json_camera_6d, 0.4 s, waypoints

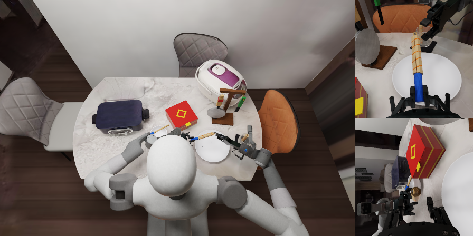R 248 112 1108, -76 -38 52, 35 44 83, 41. L 90 132 1154, 95 -3 32, 18 86 -47, 14. Camera 1202, -1 -47 -88
{"right": {"position": [0.248, 0.112, 1.108], "rotation": [0.543, -0.815, 0.200, 0.352, 0.437, 0.828], "gripper": 0.041}, "left": {"position": [0.090, 0.132, 1.154], "rotation": [0.264, -0.503, -0.823, 0.184, 0.864, -0.468], "gripper": 0.014}}

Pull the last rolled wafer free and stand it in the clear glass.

{"right": {"position": [0.218, 0.098, 1.130], "rotation": [0.541, -0.816, 0.205, 0.352, 0.440, 0.826], "gripper": 0.042}, "left": {"position": [0.090, 0.132, 1.154], "rotation": [0.264, -0.502, -0.824, 0.183, 0.864, -0.468], "gripper": 0.000}}
